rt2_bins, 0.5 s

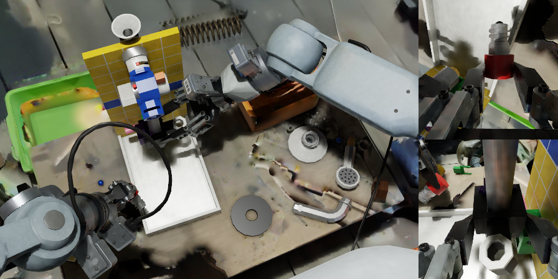R 489 -34 114, 6 86 -50, 100 -7 -1, 50. L 399 71 91, 33 -38 -87, -13 89 -44, 28. Camera 100 30 984, 35 -15 -92, -39 -92 0

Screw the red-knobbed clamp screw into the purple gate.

0 128 128 128 128 128 128 235 149 128 134 106 146 194 255
